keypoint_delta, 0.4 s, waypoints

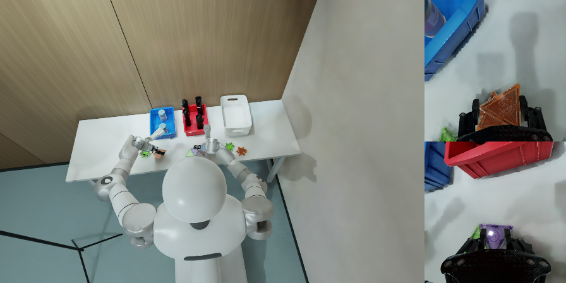R -120 1343 768, -40 82 41, 91 40 11, 27. L -381 1343 752, 28 90 34, 79 -1 -62, 60. Camera 1385, -1 85 52, 100 2 0

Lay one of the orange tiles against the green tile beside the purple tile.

R617470524512528491605515499 L612498511498496520491504492
